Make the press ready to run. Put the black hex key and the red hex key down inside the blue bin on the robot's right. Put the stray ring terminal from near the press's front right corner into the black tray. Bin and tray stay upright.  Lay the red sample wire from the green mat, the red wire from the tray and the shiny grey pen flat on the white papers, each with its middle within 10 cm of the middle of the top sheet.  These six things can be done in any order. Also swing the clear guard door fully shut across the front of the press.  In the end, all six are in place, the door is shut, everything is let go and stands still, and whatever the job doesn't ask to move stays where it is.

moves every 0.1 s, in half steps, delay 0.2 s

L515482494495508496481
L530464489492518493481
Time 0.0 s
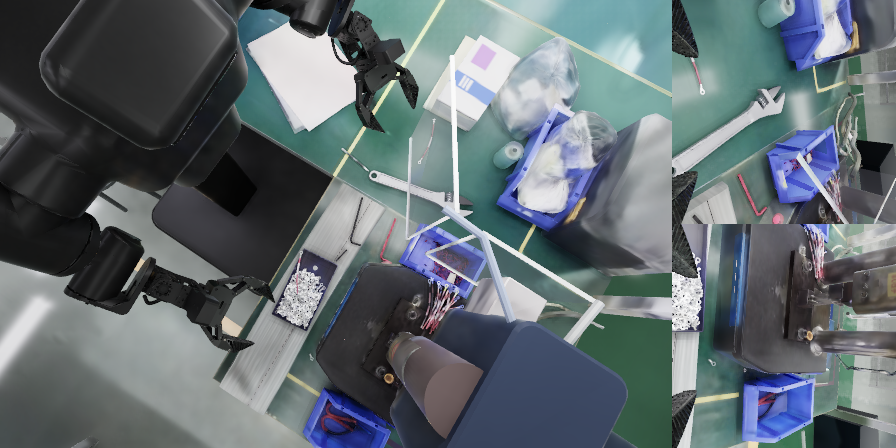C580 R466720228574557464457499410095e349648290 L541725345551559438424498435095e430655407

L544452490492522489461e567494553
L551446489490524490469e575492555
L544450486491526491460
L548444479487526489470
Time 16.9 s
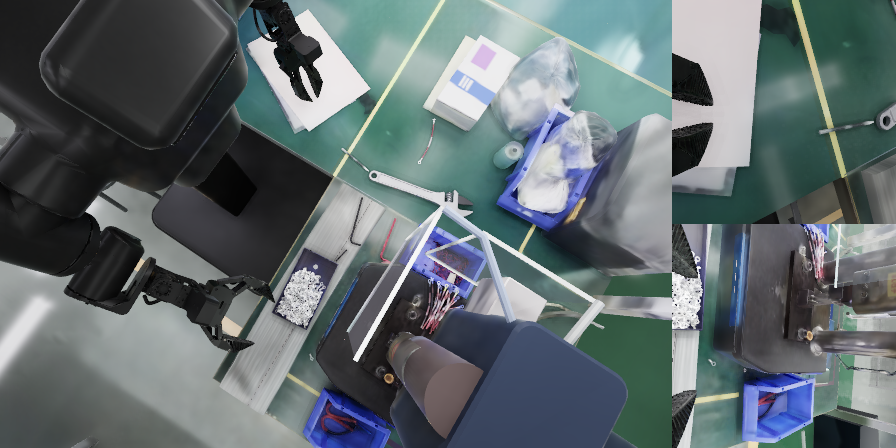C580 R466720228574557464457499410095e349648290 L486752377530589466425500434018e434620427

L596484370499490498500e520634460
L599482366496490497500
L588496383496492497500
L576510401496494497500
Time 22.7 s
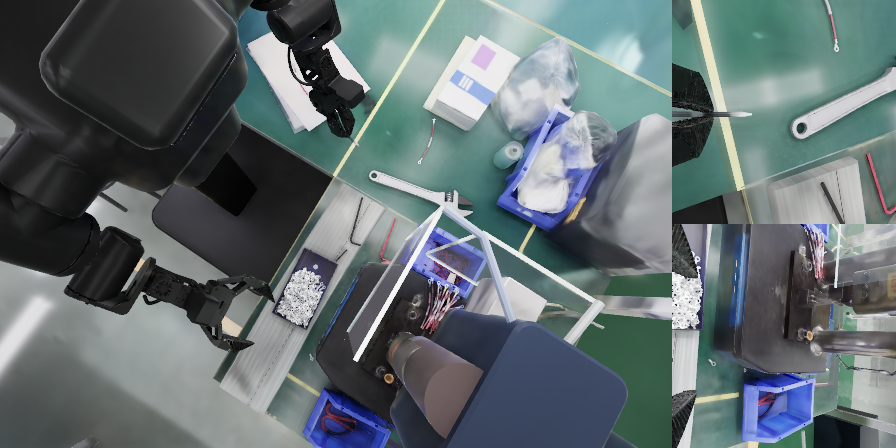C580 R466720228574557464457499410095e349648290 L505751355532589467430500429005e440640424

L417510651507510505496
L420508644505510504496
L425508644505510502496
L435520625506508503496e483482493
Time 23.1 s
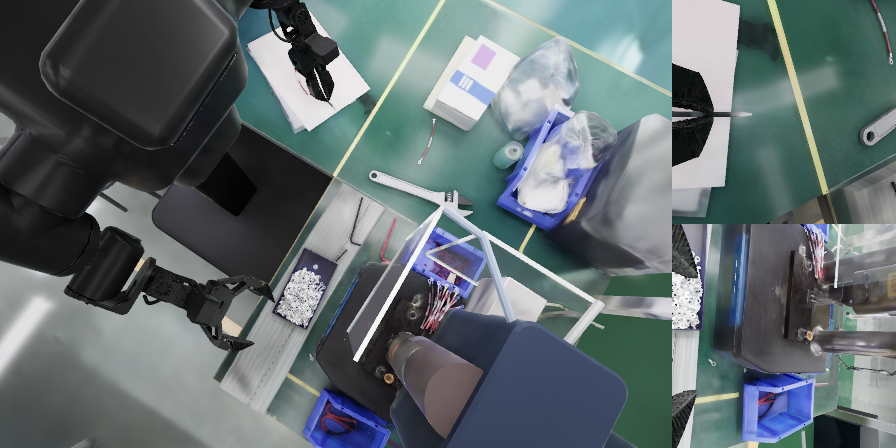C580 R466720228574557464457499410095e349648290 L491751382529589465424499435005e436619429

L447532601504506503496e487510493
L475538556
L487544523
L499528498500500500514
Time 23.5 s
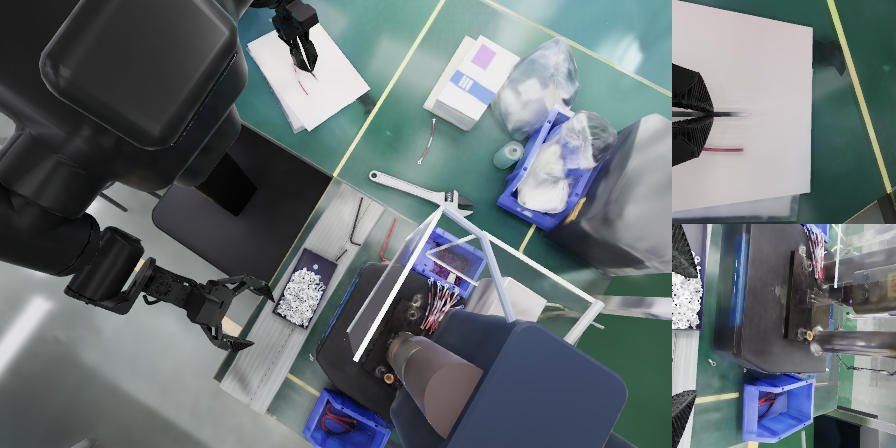C580 R466720228574557464457499410095e349648290 L480755404527590465420500439005e434615428

L501510497500500500514
L497502499501502502512
L496502500501502502505
hold
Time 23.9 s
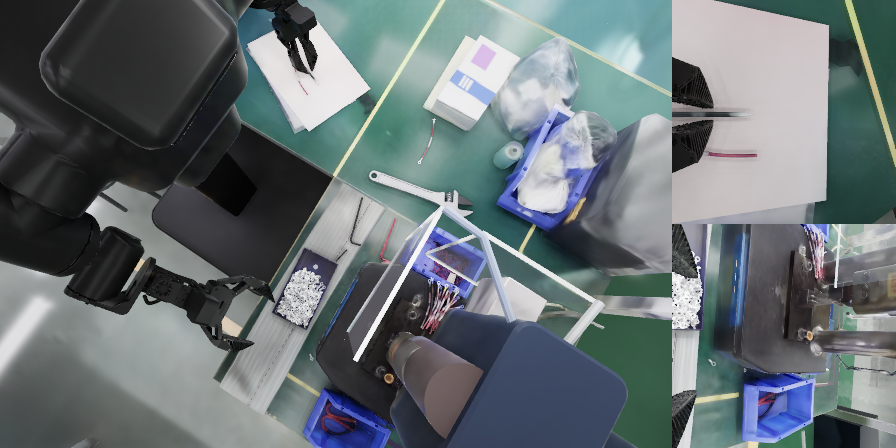C580 R466720228574557464457499410095e349648290 L480759405527590466421501439014e434619427

hold
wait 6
L505478497
L512456493500504500500
L555456471500516500500
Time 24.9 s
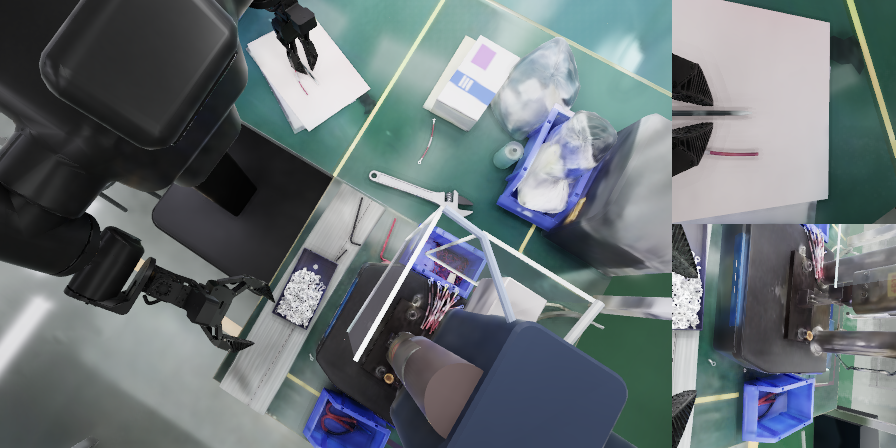C580 R466720228574557464457499410095e349648290 L479759405526590466420500440017e435618428

L589468450500528500500
L619478430498534496500
L621488429498536496500
L625490425498536496500
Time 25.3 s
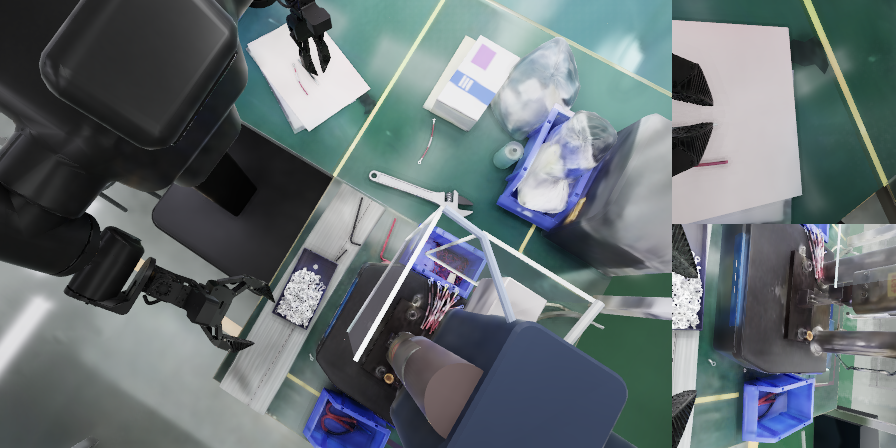C580 R466720228574557464457499410095e349648290 L490753398520591463413499451017e443615432

L625492425498536496500
L625490425498536496500e603548506
L624492427498536496500e609546497
L628492430500534496500
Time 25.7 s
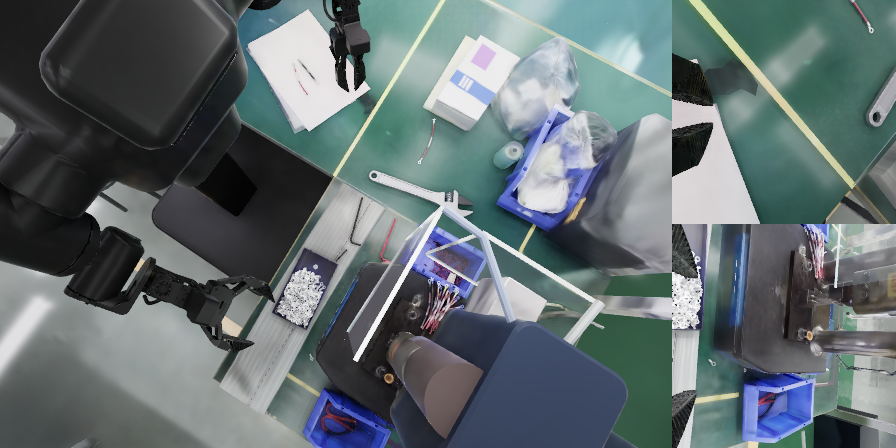C580 R466720228574557464457499410095e349648290 L513751384509591459403499476017e463622436

L625492429501534497500
L623492428499536498500
L625492429498536496500
L612496438500532496500
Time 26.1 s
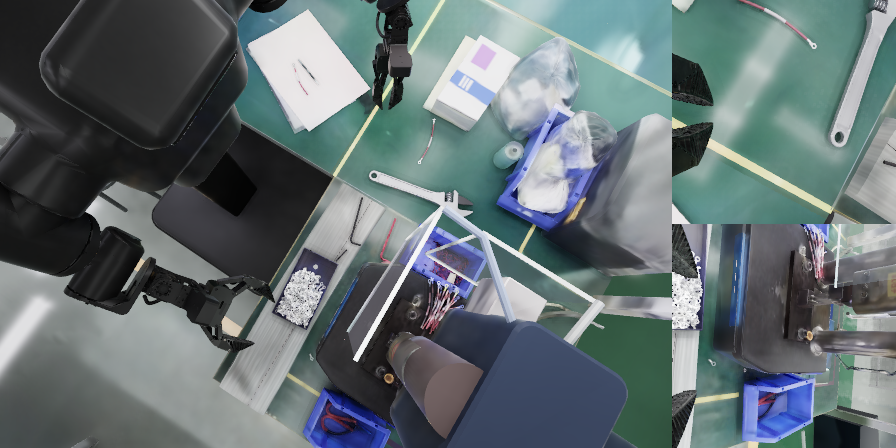C580 R466720228574557464457499410095e349648290 L536750370498590457400499501017e487629433

L581494464501520497500
L582494459499520498500e520570460
L567494460498514496500
L571502446494512494500
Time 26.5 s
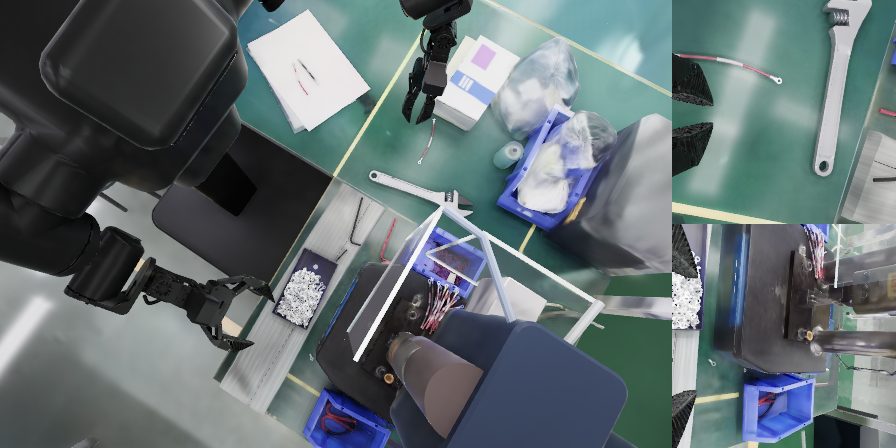C580 R466720228574557464457499410095e349648290 L553751361489591460402498522017e508632423

L567520455499518498500
L548530463497508499500
L530526475
L507520496
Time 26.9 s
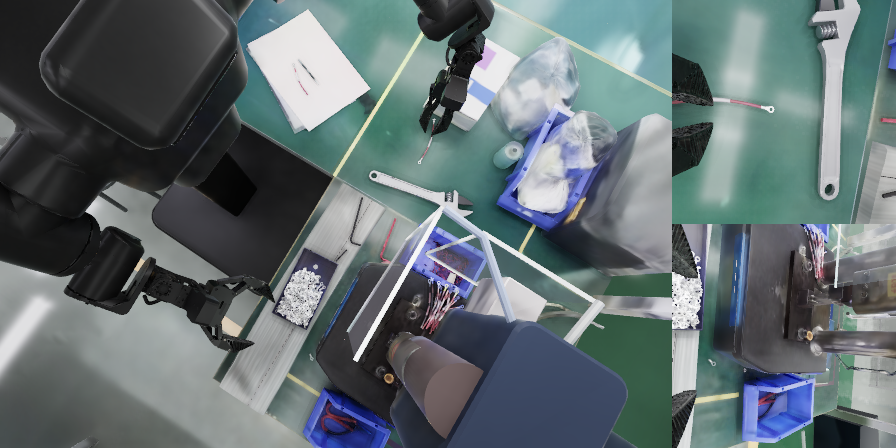C580 R466720228574557464457499410095e349648290 L565754354485591461406499533017e510647415

L500508496
L503500496
hold
hold
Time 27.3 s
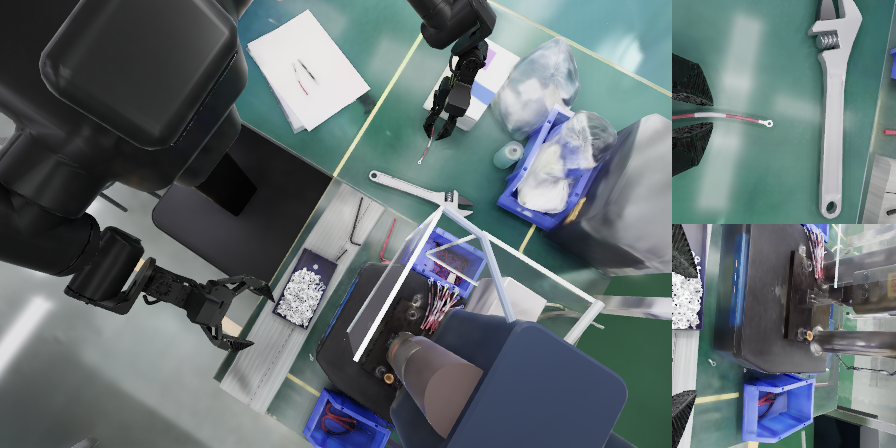C580 R466720228574557464457499410095e349648290 L567757352486591460405500533017e511651411

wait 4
L500504500
L497510499498502501500
L496508497
L497510499
L499510498
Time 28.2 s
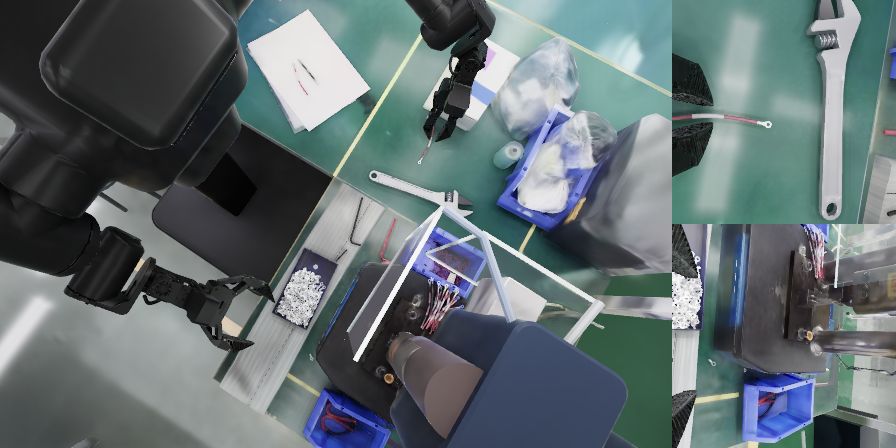C580 R466720228574557464457499410095e349648290 L567758352486590460406500533017e511652410

L497508499
L499508498
L502512499
L499510498
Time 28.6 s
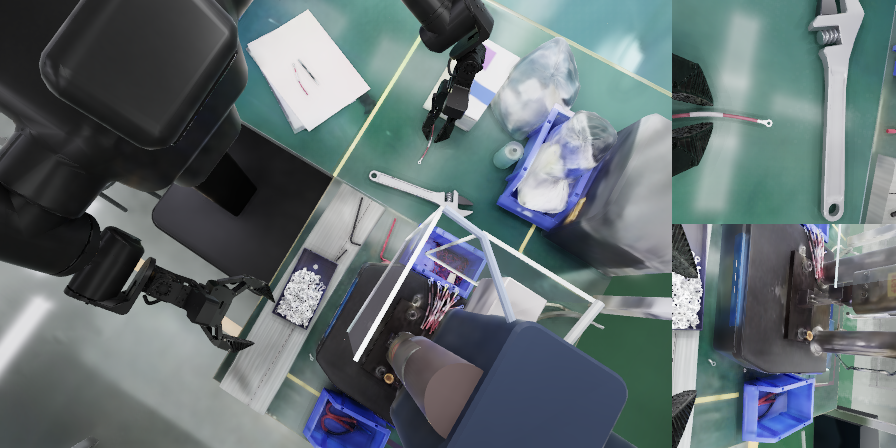C580 R466720228574557464457499410095e349648290 L566760352486590460406500533017e511653409

L500504500
L500502500
L500504500
L499506498
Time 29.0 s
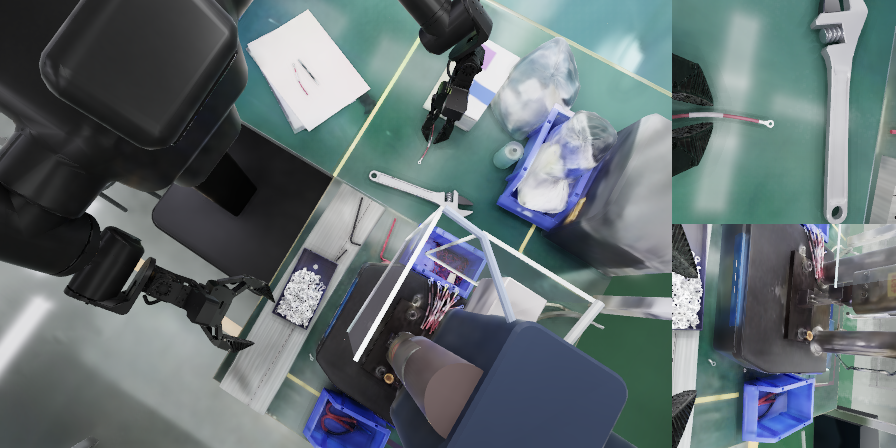C580 R466720228574557464457499410095e349648290 L566761352486590460406500533017e511654408

L500506500
L500504500
L502504499
L500506500
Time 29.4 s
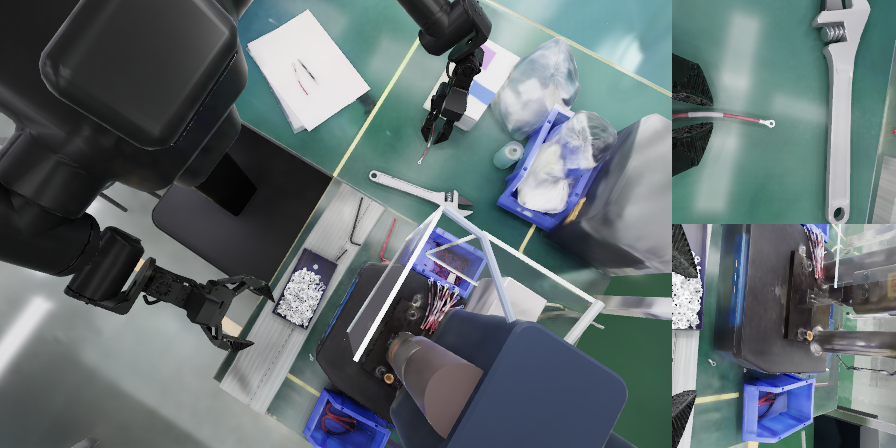C580 R466720228574557464457499410095e349648290 L566762352486590459406500533017e511655407

L500500500
L500500500
hold
hold
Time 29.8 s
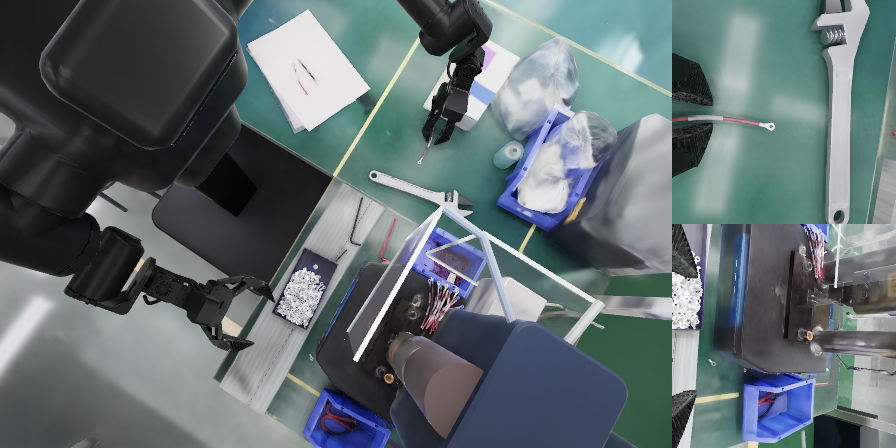C580 R466720228574557464457499410095e349648290 L567762351486590459406500533018e511655407

L498502501500500500482
L498504501500500500482
L500504500500500500488
L499504503
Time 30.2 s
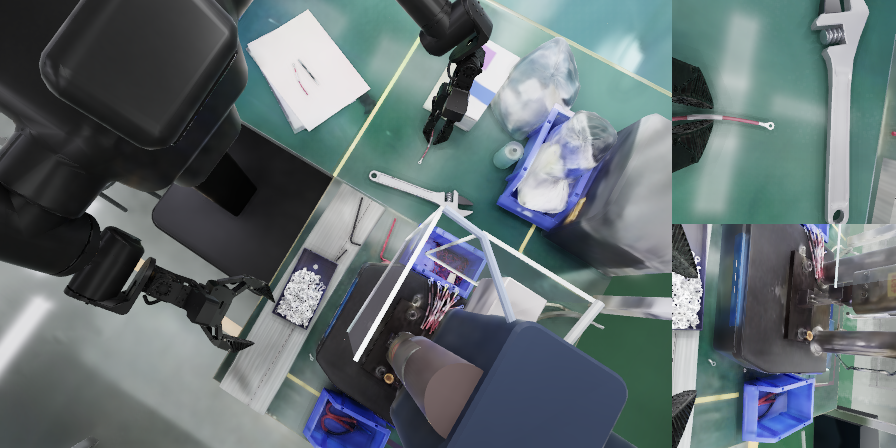C580 R466720228574557464457499410095e349648290 L567762351486590459406500534008e511655407

L497488504
L497470504
L500448500
L502436499
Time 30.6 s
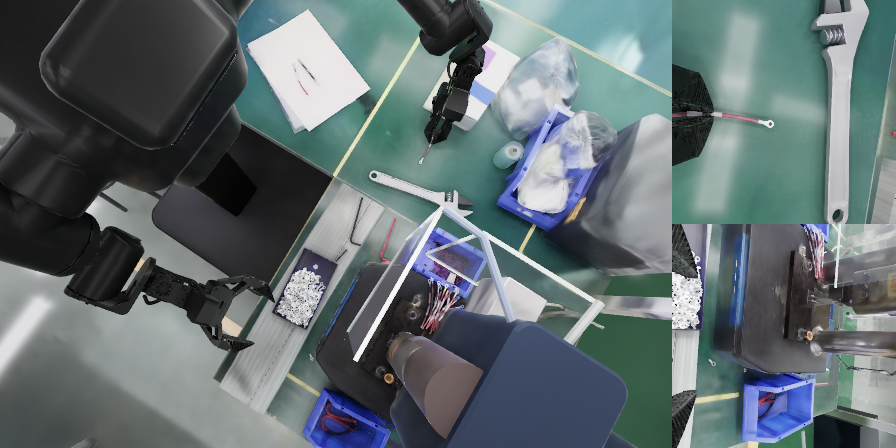C580 R466720228574557464457499410095e349648290 L567761351486590459406500533004e511654408

L500458500
L498486501
L495500498
hold
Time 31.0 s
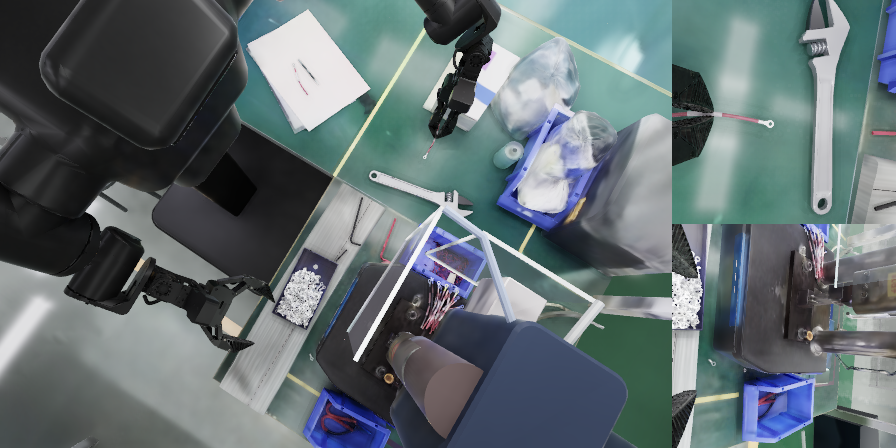C580 R466720228574557464457499410095e349648290 L567752352486590459406500533004e511648413

hold
hold
hold
hold
